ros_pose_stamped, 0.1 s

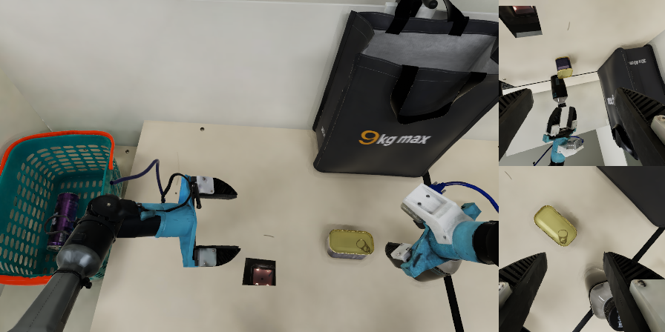R 286 -238 324, 35 17 -92, 67 -74 11, 67. L 298 100 308, 25 -80 -55, 96 14 24, 91. Camera 46 59 974, 50 2 -87, 6 -100 2
right_pose: {position: {x: 0.2859, y: -0.2378, z: 0.3244}, orientation: {x: -0.911, y: -0.362, z: -0.198, w: 0.016}}
right_gripper: {position: 0.0665}
left_pose: {position: {x: 0.2981, y: 0.0995, z: 0.3077}, orientation: {x: 0.619, y: 0.626, z: -0.223, w: 0.419}}
left_gripper: {position: 0.0915}

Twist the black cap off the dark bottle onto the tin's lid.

right_pose: {position: {x: 0.2795, y: -0.2646, z: 0.3457}, orientation: {x: -0.939, y: -0.252, z: -0.233, w: -0.008}}
right_gripper: {position: 0.0661}
left_pose: {position: {x: 0.2983, y: 0.0998, z: 0.3078}, orientation: {x: 0.619, y: 0.627, z: -0.222, w: 0.418}}
left_gripper: {position: 0.0922}
